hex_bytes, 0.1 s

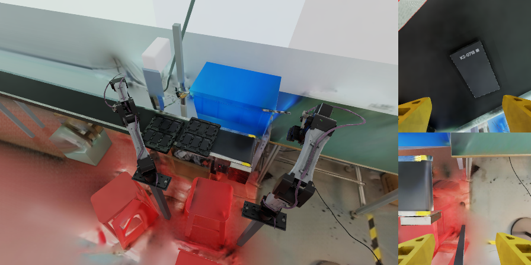R 450 716 531, 13 89 43, 95 1 -31, 58. L -461 948 944, 1 100 5, -56 -3 83, 69. Camera 1023, 0 78 62, 100 0 0

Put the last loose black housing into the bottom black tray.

80080080080080080062680F80686D82A8157BA437
